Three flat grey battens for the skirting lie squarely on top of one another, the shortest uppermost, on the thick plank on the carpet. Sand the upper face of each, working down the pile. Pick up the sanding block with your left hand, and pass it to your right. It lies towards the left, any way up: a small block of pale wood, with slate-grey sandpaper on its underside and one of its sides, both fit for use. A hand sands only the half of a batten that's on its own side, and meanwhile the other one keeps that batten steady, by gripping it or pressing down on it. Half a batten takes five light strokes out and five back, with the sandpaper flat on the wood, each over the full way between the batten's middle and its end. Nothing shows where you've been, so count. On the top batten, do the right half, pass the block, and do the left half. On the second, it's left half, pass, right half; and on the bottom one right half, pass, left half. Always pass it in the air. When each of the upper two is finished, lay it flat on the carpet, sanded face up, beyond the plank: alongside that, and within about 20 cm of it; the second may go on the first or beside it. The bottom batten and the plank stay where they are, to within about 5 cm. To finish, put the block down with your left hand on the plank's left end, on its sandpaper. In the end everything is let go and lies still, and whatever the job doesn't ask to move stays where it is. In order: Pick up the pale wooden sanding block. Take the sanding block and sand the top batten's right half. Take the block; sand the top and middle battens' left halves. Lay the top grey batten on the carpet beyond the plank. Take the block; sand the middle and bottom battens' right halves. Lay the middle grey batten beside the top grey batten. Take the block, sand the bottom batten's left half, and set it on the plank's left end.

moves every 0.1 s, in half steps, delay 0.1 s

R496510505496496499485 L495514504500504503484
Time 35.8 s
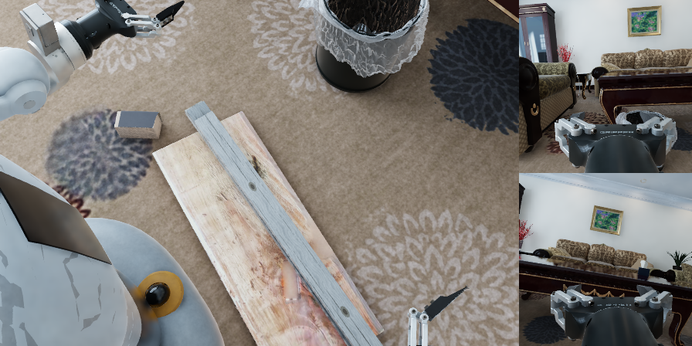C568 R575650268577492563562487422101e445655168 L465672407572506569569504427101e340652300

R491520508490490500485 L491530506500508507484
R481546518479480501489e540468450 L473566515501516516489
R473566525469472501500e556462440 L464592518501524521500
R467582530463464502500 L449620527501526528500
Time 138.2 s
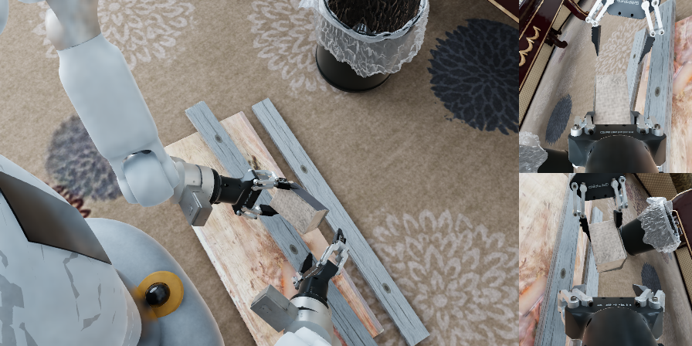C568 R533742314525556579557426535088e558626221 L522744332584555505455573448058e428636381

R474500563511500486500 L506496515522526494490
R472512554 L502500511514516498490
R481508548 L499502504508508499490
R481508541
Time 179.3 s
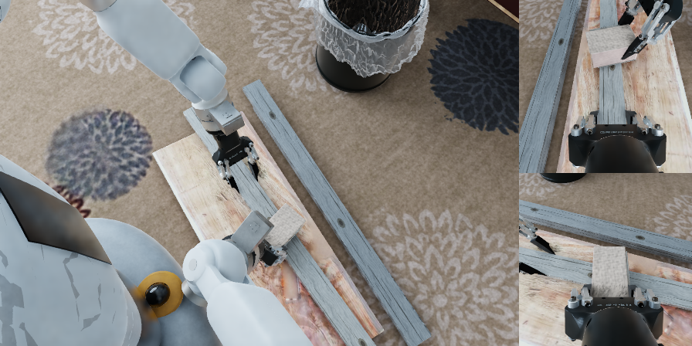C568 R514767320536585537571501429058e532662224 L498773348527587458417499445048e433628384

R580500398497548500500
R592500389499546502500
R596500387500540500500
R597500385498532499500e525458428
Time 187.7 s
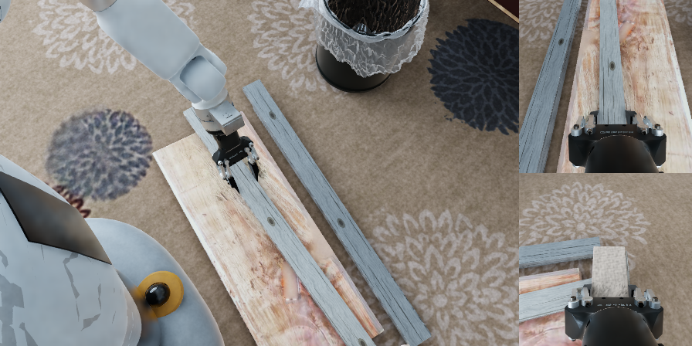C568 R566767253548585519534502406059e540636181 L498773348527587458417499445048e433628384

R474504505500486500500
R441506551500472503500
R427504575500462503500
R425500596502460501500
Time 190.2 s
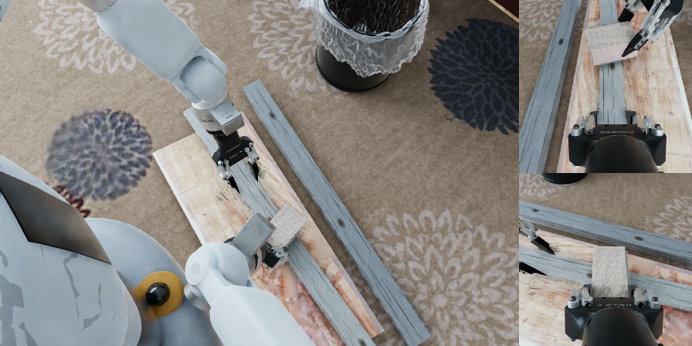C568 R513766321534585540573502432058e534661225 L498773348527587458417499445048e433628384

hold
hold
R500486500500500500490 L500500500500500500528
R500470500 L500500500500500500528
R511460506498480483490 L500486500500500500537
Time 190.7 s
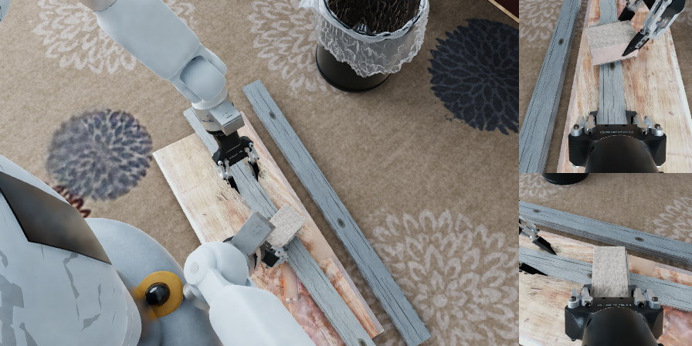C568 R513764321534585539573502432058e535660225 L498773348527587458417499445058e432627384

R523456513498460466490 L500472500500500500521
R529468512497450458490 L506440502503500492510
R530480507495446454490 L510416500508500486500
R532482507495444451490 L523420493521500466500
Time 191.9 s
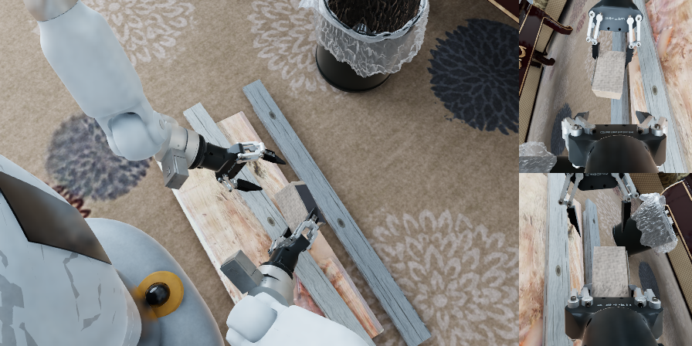C568 R526749329533551580560424524058e550640239 L515747344584555496447578466087e420630386

R515496504499486484490 L545508451
R506498502500494493490 L542504464
R506500499 L534504468
R504498501 L521506479
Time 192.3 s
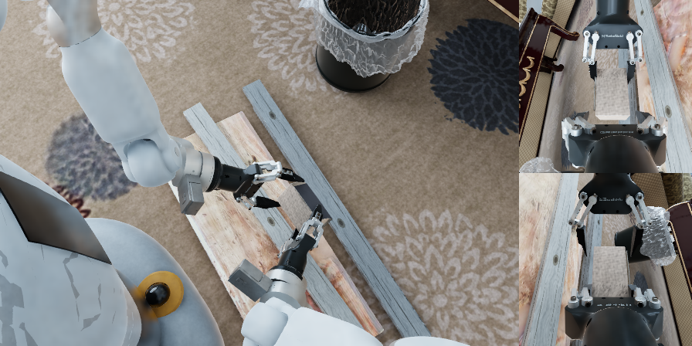C568 R528749329529548582550419530058e551637242 L524748335586551497451581468087e427637381

L514504488
L507502498502498501460
L502500501500500500460
L500500500500500500460
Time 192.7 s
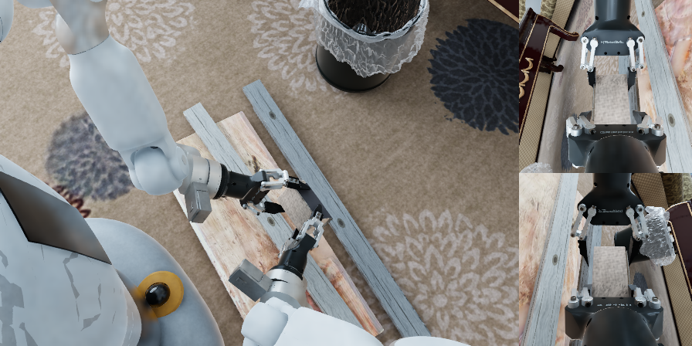C568 R528749329530548582550419530058e551637242 L526748333586551498451581468068e429638380

L499502502500500500460
L499502502500500500460
L499502502499500502460
hold
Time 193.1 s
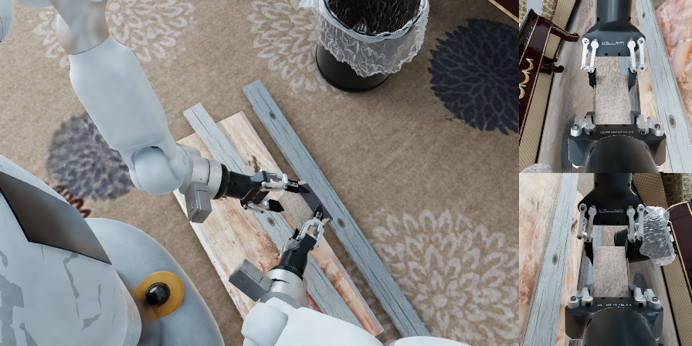C568 R528749329530548582550418530058e551637242 L526748333586551497451581468058e429638380

hold
hold
hold
R500500500500500500524
R500500500500500500524
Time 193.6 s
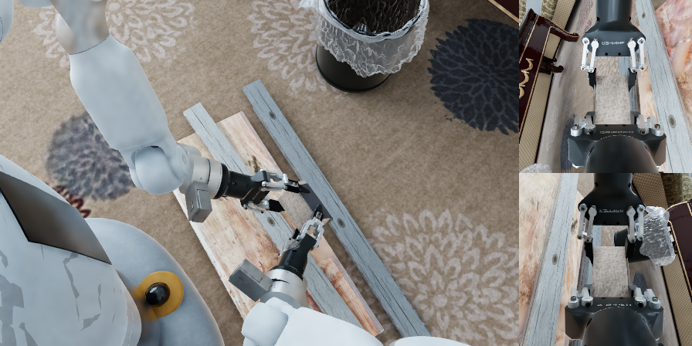C568 R528749329530548583550418530060e551637242 L526748333586551497451581468058e429638380

R500500500500500500518
R498502499500500500505 L503496500
L503496500
R497502498 L503496500
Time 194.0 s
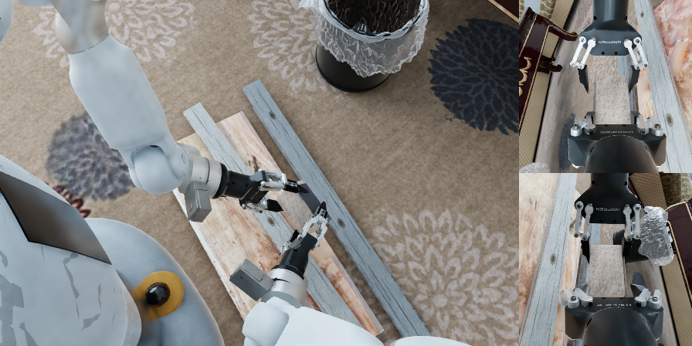C568 R529748329530548583549418529081e551636242 L526749333586552497450581468058e429638380

R497502498
R504502485
R512500471
R528500436498500503500
R541496413495500506500
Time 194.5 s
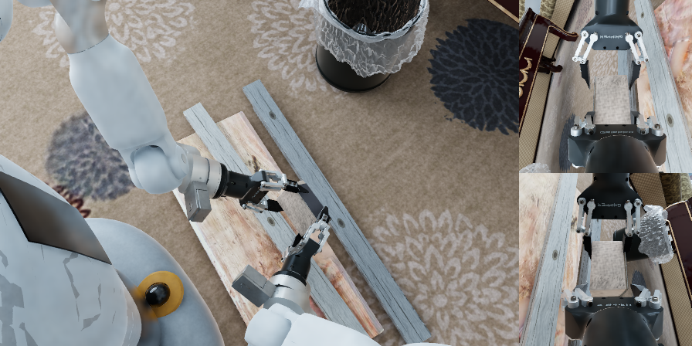C568 R530748325529548583550418529081e553635239 L526749333586551497450581468058e429638380

R533516407478500529491 L498502499496492502490
R512532418463500552491 L496504495490486503490
R507528445461500558493 L488512483474470508490
R501530456461500558500 L483518482463456512490
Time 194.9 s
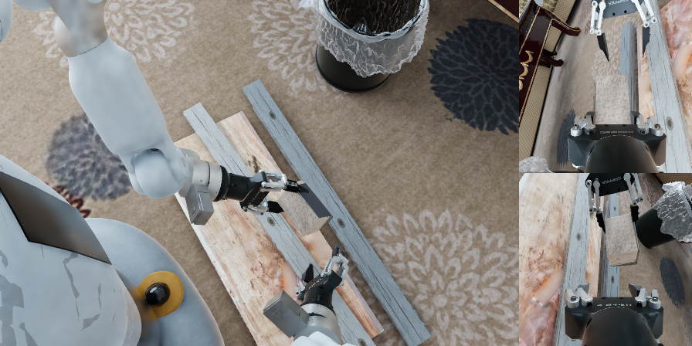C568 R534754307513569571569442543073e559623231 L526749333585553502452578459058e428640379

R500536460462500557500 L482518474456450514490
R507542460460500555500 L481516473453446515490
R513550472473500539500 L481516473452444514490
R520554490485502523500 L481518473452444514490
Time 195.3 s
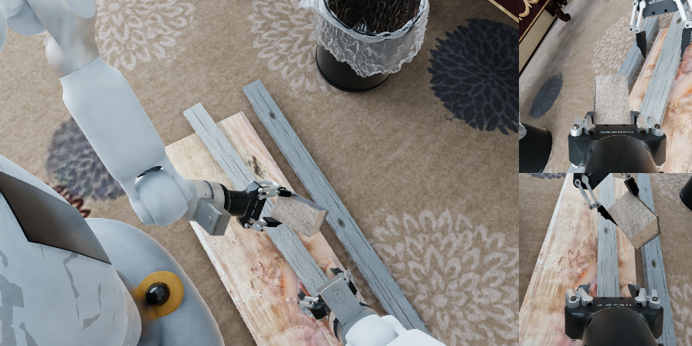C568 R531762298478585548584491554072e561616232 L522753330575564514468555423058e422648375

R507554488489502512500 L483516472452442514490
R508542499 L485516471452442514490
R505524504 L485516471452444514490
R501516498 L482518474452444514490
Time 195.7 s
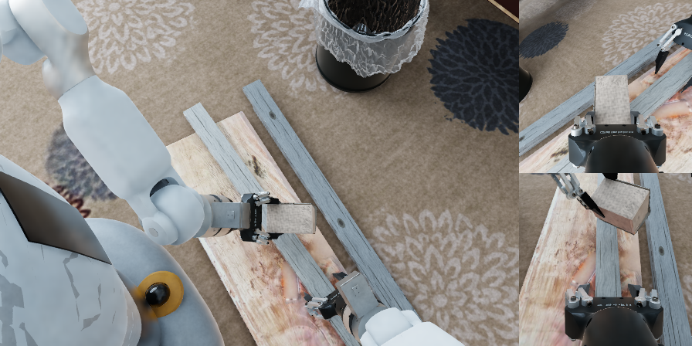C568 R533771297472586543584500553072e559623235 L518757325560578519502522402059e417656369

R500508500 L489524479463454509490
L492534484472466507490
R499500502502500501460 L493534492485482506490
R499500502502500501460 L497526498496496502490
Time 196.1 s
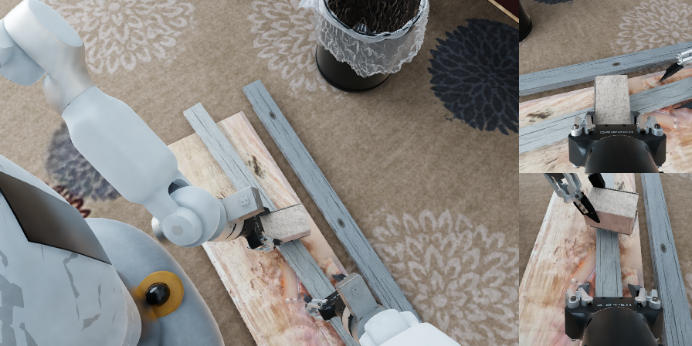C568 R533772297472586543584500553067e558624236 L515762323549586515531499405059e415662364

R500500500500500500460 L501516496
R500500500500500500460 L496512495
R500500500500500500460 L498510493
R500500500500500500460 L498510493
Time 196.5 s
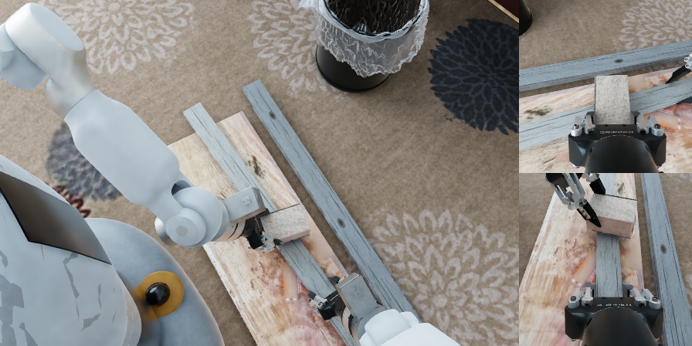C568 R533772297472585544584501554048e558624236 L515765323549586515532499405059e415663363

L498510493
L498508493
L498506493
L499504494
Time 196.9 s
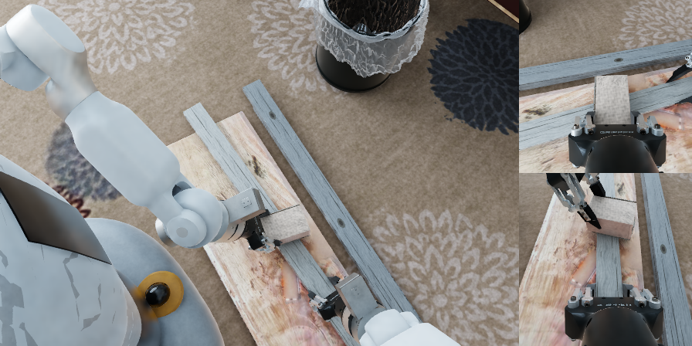C568 R533772297472585544584501554048e558624236 L515766323549586515532499405059e415663363

L499504494
L498504493
L498502496
hold
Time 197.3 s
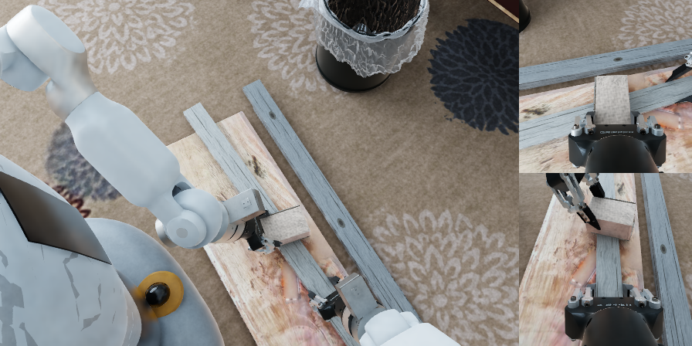C568 R533772297472585544584501554048e558624236 L515766323549586515532498405059e415663363

hold
L500502497499500502504
L498504499
L498506499
L498506499
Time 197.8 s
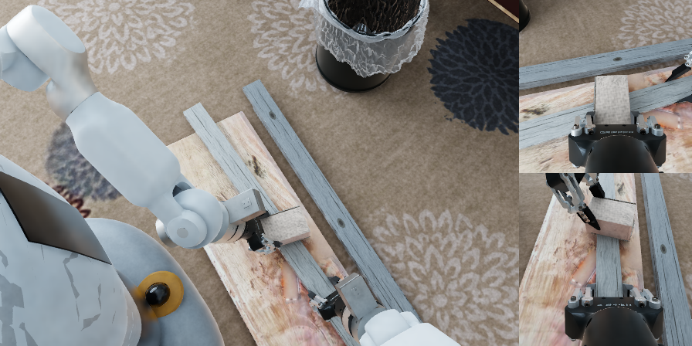C568 R533772297472585544584501554048e558624236 L516767322549586514531498405059e416663363

L498506499
L498506499
L498504499
L497504500
L497504500
L496504499
L496504499
L497504500
L497504500
L496504499
L496504499
L497504500
L497504500
L496498499
L496490499
L497490500
L503492502
L502496504
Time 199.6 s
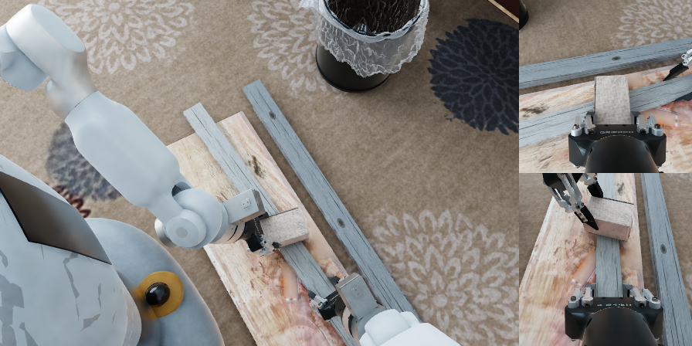C568 R533772297472585544584501554048e558624236 L515766321548587514531498405059e415663363

L502498504
L502498504
L502498504
L502498504
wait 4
L502504501
L500510500
L486510522503488500500
L470508540504480501500
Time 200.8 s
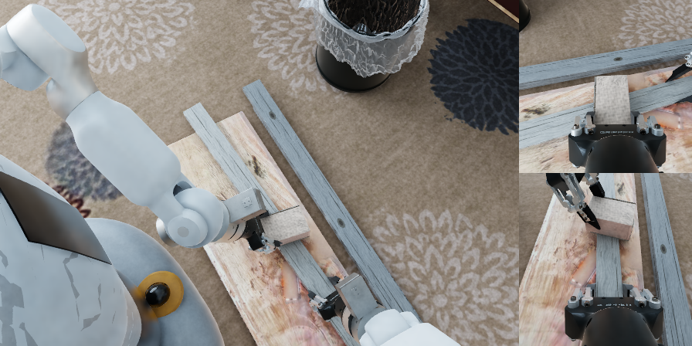C568 R533772297472585544584501554048e558624236 L515766323548586516533499406059e415663363

L443506578500466503500
L427504613499454502500
L420504628502454501500
L422504622502460501500
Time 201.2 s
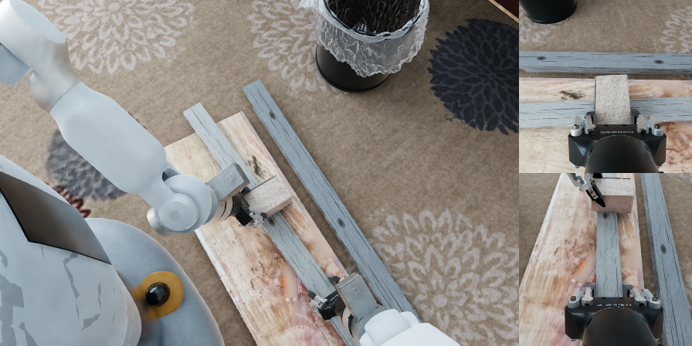C568 R533772297472585544584501554048e558624236 L504767341542586528557499418059e407661366

L421504623502468501500
L419504629502476501500
L413504627500486503500
L411504626500492503500
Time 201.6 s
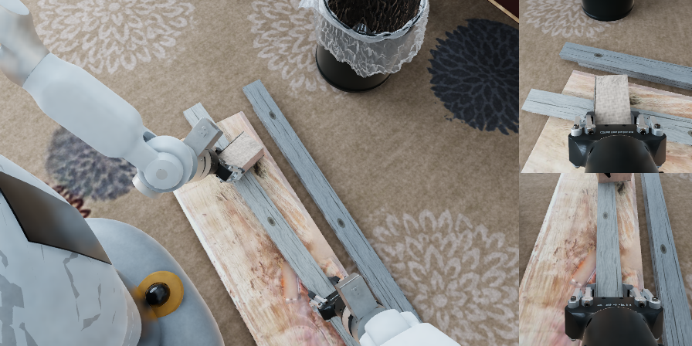C568 R533772297472585544584501554048e558624236 L489767366536586536572499431059e394653371

L407504628502498501500
L406502630502504501500
L421502603499504502500
L443502572497504500500
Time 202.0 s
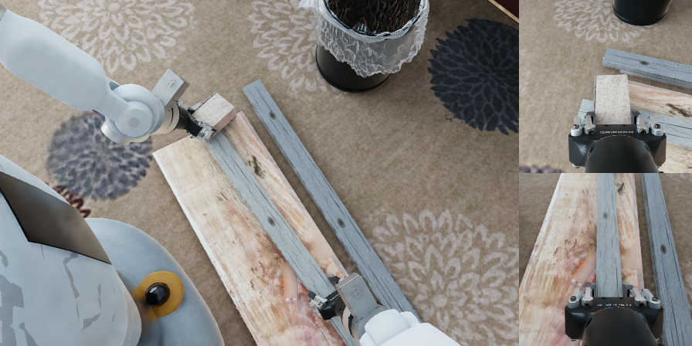C568 R533772297472585544584501554048e558624236 L472767391536586535572498431059e382640377

L479502511498510499500
L497504475498514499500
L530504427497528498500
L545504408500538500500
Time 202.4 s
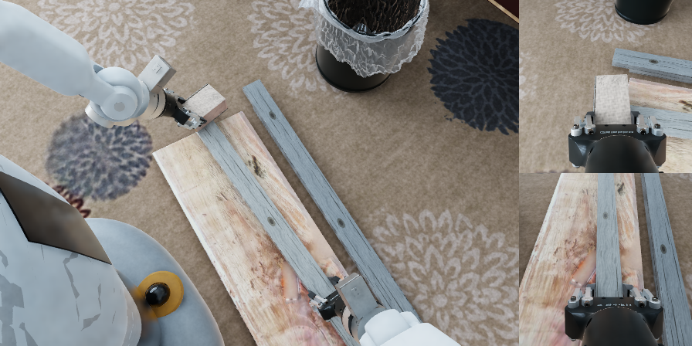C568 R533772297472585544584501554048e558624236 L469767393540586531566497425059e379636378

L561502390498542499500
L567502382498540499500
L570502382498536499500
L572502382498532499500
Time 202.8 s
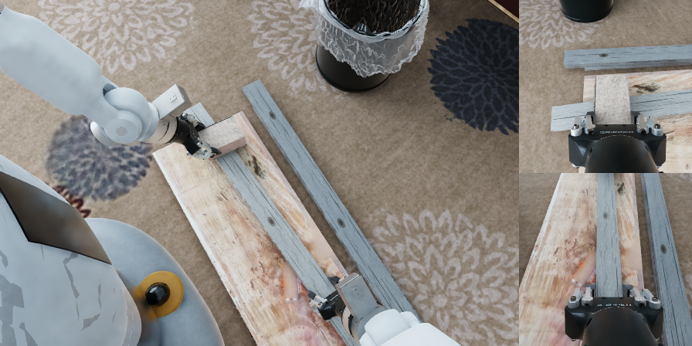C568 R533772297472585544584501554048e558624236 L482767372547586520542497409059e385639378

L571502383498524499500
L571504383499518502500
L571504381499510502500
L572502376
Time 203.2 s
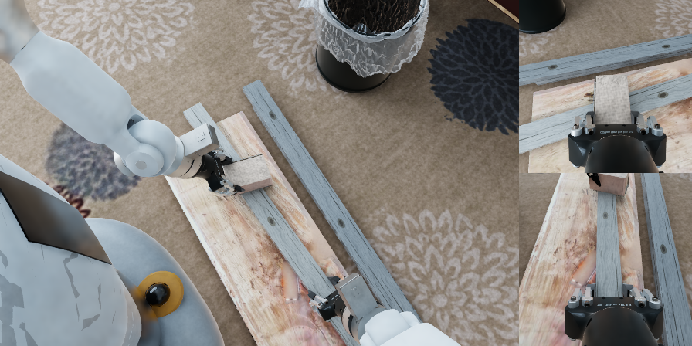C568 R533772297472585544584501554048e558624236 L497767349549586512528498404059e396648376

L569502379
L570504382498496499500
L553504404500494500500
L535502424499494502500
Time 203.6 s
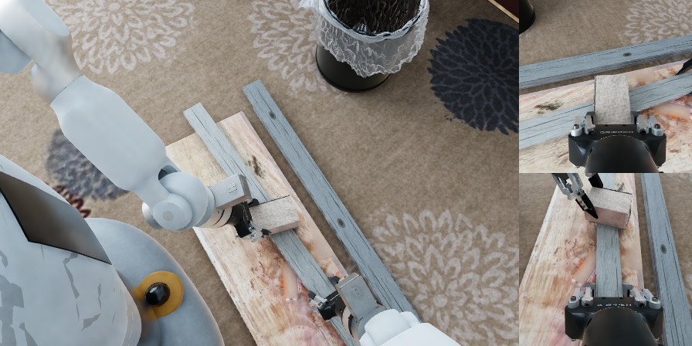C568 R533772297472585544584501554048e558624236 L511767326550586513529497404059e411659367

L500504487502486504500
L475504533505480504500
L446504587503464502500
L433502615500452500500
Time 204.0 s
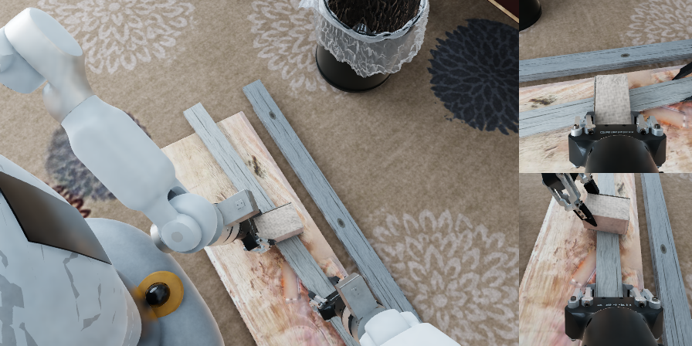C568 R533772297472585544584501554048e558624236 L512767324547586519538499407059e414664362

L428502631500454500500
L427502628502460501500
L427502633502468501500
L427502633500476500500
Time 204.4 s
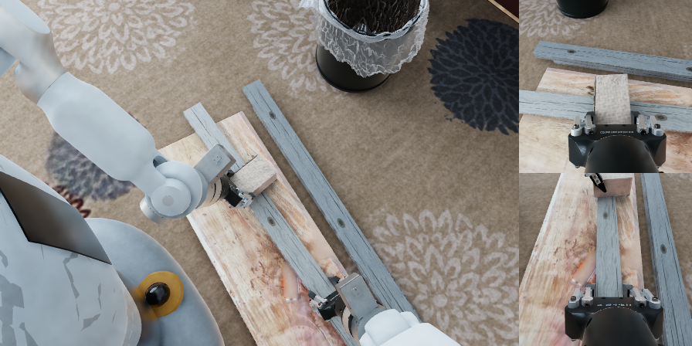C568 R533772297472585544584501554048e558624236 L496767352538586533567499426059e401658368

L420502635502484501500
L414504633502492501500
L409502632502500501500
L403502635502504501500
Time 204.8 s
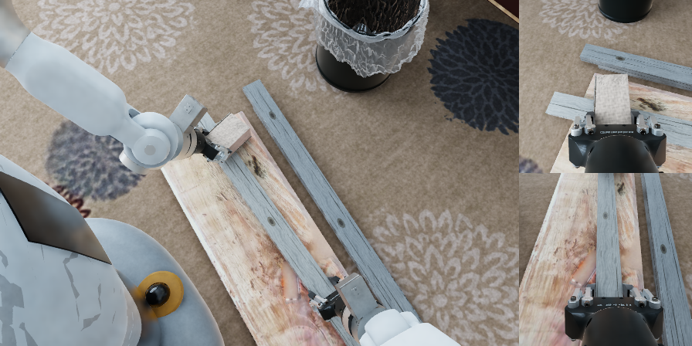C568 R533772297472585544584501554048e558624236 L481767378535586536573498432059e388647375

L424502603500504500500
L443502572497504500500
L479502511496510499500
L494504478500514500500
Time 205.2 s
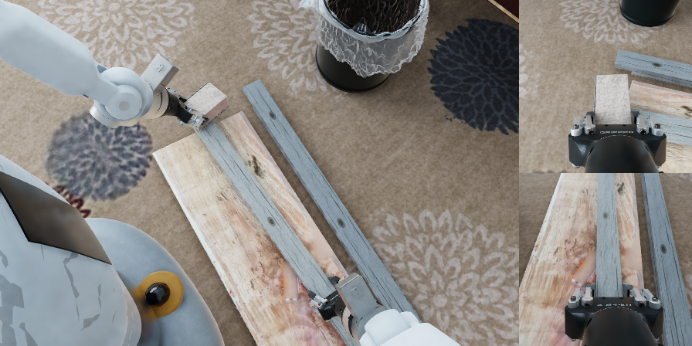C568 R533772297472585544584501554048e558624236 L468767396537586534571497429059e379636378

L529504426498528499500
L545504404498538499500
L562502389498542499500
L566502387498540499500
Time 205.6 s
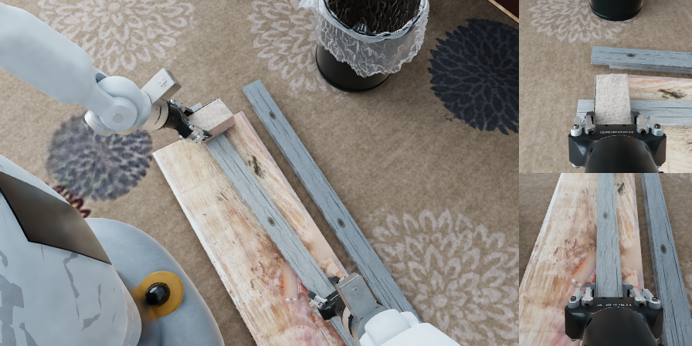C568 R533772297472585544584501554048e558624236 L474767383544586526554497416059e381637379

L571502383498536499500
L571502383498530499500
L572502382498524499500
L571502383500518500500
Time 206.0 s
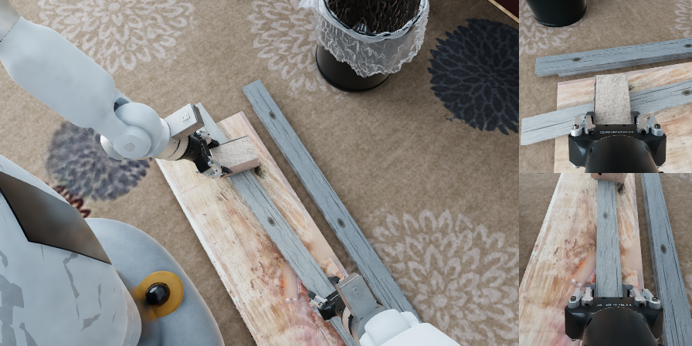C568 R533772297472585544584501554048e558624236 L489767361549586515533497406059e390643378

L571502381499510502500
L570502378497506500500
L572502379497502500500
L570504385500496500500
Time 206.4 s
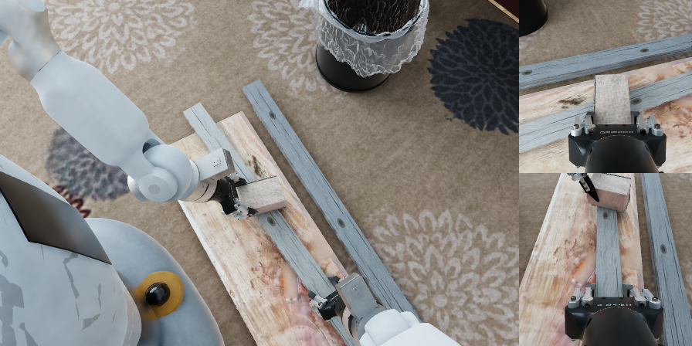C568 R533772297472585544584501554048e558624236 L504767337550586512527497404059e404653372

L554502403500494500500
L537502422499492502500
L501504488503486502500
L476502532503480502500
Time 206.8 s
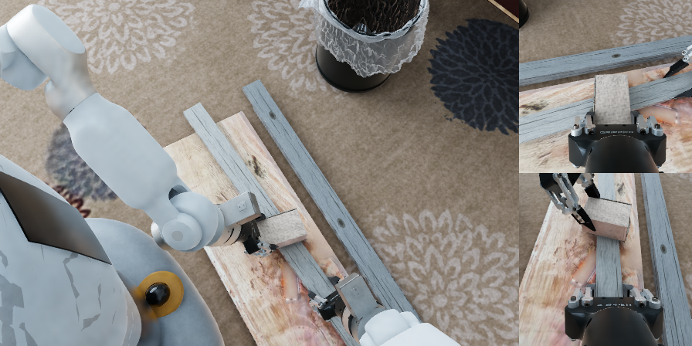C568 R533772297472585544584501554048e558624236 L514767320548586515533498405059e415663363

L445506586503466502500
L434502613502454501500
L427502628502454501500
L430502628500460500500
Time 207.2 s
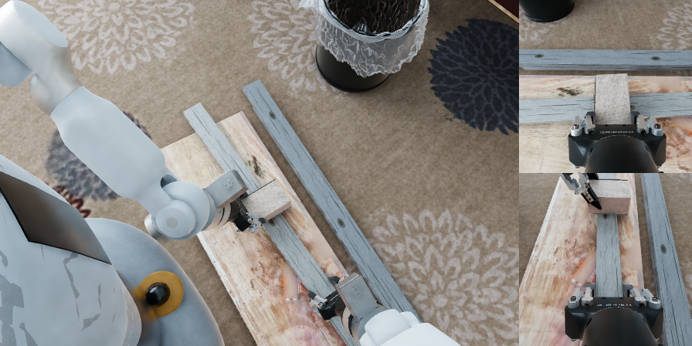C568 R533772297472585544584501554048e558624236 L504767339542586528556499417059e407661365

L428502631500468500500
L428502631500476500500
L421502631502486501500
L416502630502492501500
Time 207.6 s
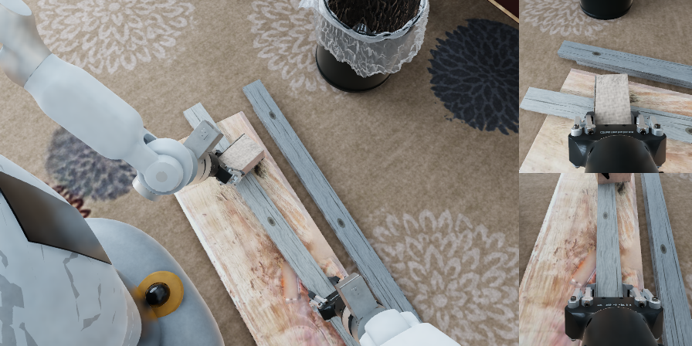C568 R533772297472585544584501554048e558624236 L489767365536586536572499431059e395653371

L411502631502498501500
L408502631502504501500
L425502601499504502500
L444502570497504500500
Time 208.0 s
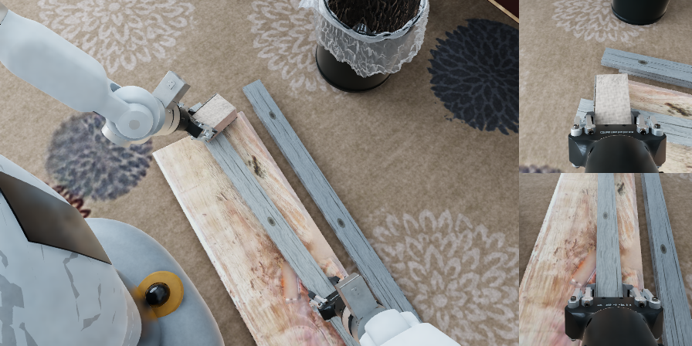C568 R533772297472585544584501554048e558624236 L473767390536586535572498431059e383640377

L474496531
L485490513
L500492497
hold
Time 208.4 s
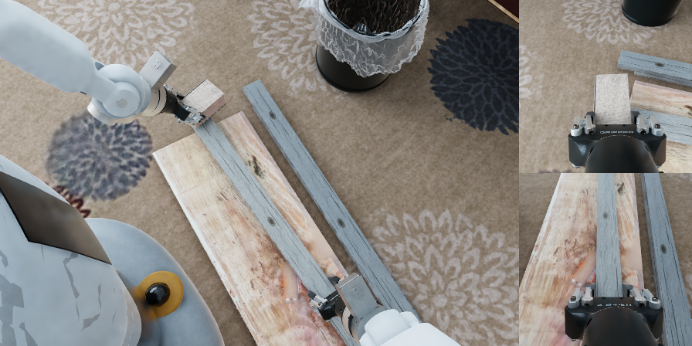C568 R533772297472585544584501554048e558624236 L468766396537587534571497430059e379635379

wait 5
L498506499
L497512498498500499500
L504510478498506499500
L509508462500514500500
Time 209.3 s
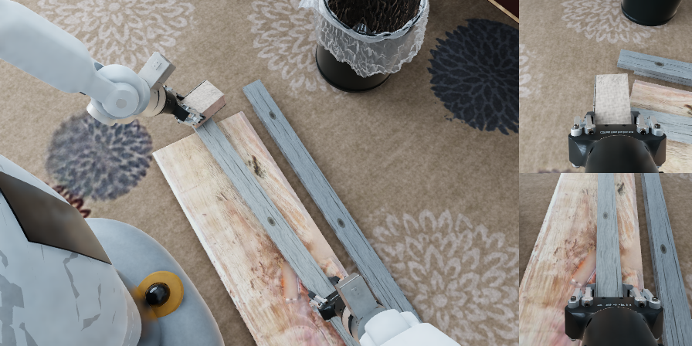C568 R533772297472585544584501554048e558624236 L467767396537587533570497429059e379635379

L532504429498528499500
L546502407498538499500
L562502389498540499500
L570502385498540499500
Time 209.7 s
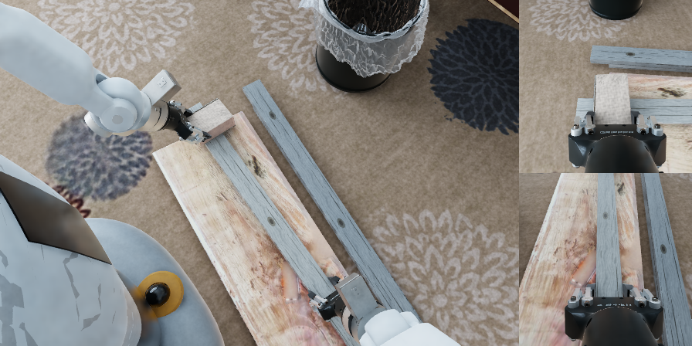C568 R533772297472585544584501554048e558624236 L474767382543586526554498416059e381637379

L574502383498536499500
L571502383498532499500
L571502381498524499500
L570502382498518499500
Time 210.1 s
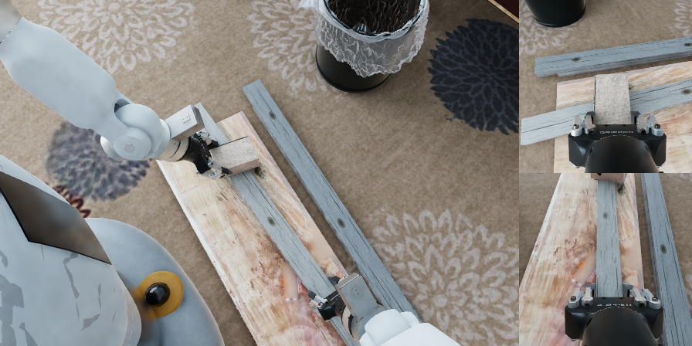C568 R533772297472585544584501554048e558624236 L489767360549586515533498406059e391643378

L573502377497512500500
L572502379497506500500
L573502377496500499500
L570502382498496499500
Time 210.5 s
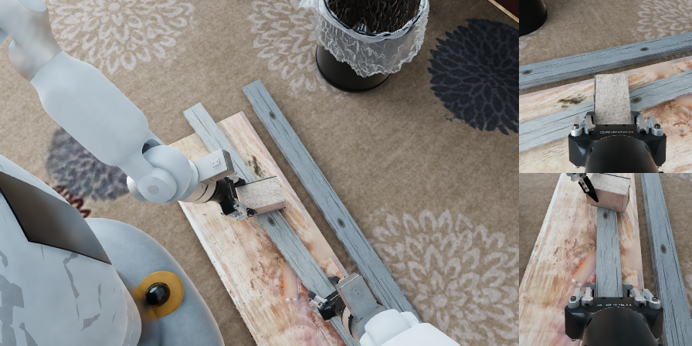C568 R533772297472585544584501554048e558624236 L504767337550586512527497404059e404653372

L554502403500494500500
L538502421499492502500
L503502490503484502500
L477502530503480502500
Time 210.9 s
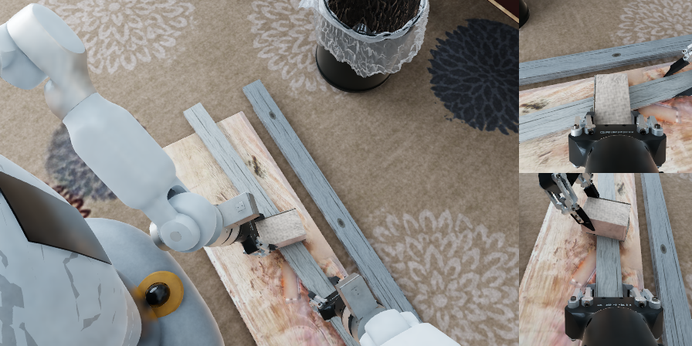C568 R533772297472585544584501554048e558624236 L513767321549586514531498405059e415663363

L447502586503466502500
L434500616502452501500
L429500629500454500500
L432502629500460500500
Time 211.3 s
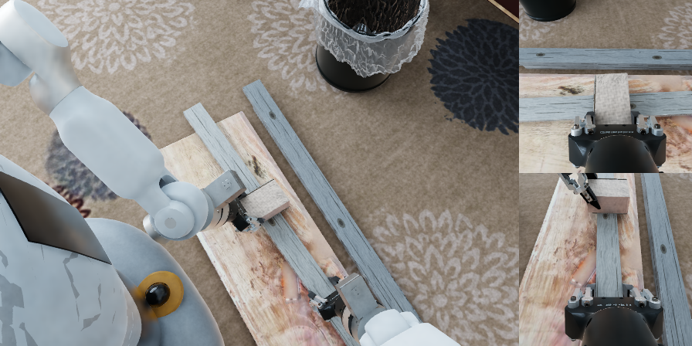C568 R533772297472585544584501554048e558624236 L503767339542586528557499418059e407661365

L431502634500468500500
L429502632500474500500
L421500633502484501500
L419500629502492501500
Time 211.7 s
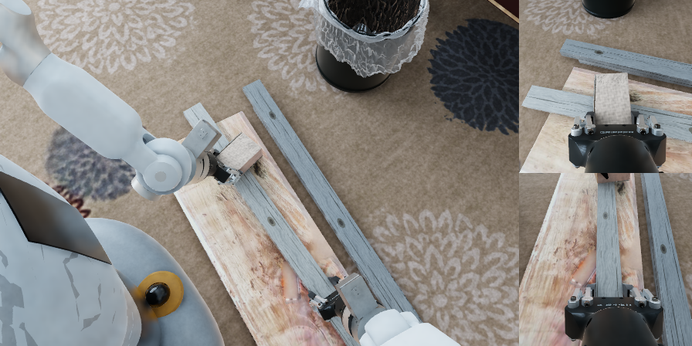C568 R533772297472585544584501554048e558624236 L490768362535586536572499431059e397654371

L412500632502498501500
L409500632500504500500
L426500604500506500500
L446498574498504499500
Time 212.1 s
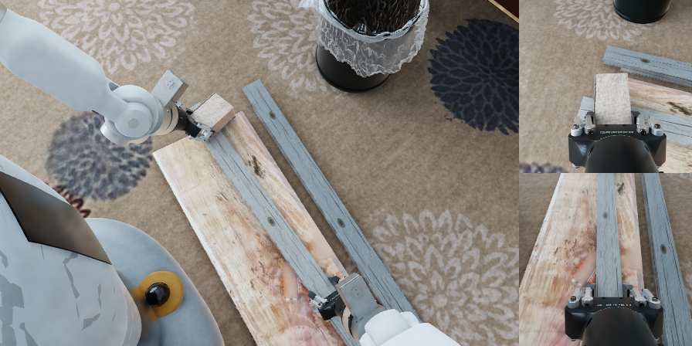C568 R533772297472585544584501554048e558624236 L471768391535587535573498431059e383640378

L484500511497510498500
L503500477498514499500
L532502429498528499500
L549500409500538497500
